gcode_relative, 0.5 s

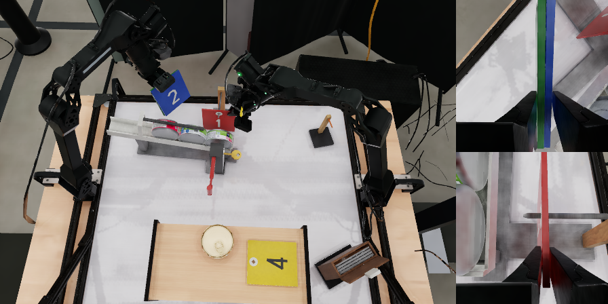R 236 -1 148, 3 57 -82, 100 -6 -1, 5. L 286 218 215, -4 -23 -97, -71 -67 19, 10. Camera -303 12 1066, 40 -1 -92, 2 -100 1

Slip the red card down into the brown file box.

T1 G91 G1 X-27.6 Y0.8 Z-0.1 A0.0 B0.0 C0.0 S0.0
T2 G91 G1 X0.2 Y0.1 Z0.1 A1.4 B4.6 C20.0 S0.0
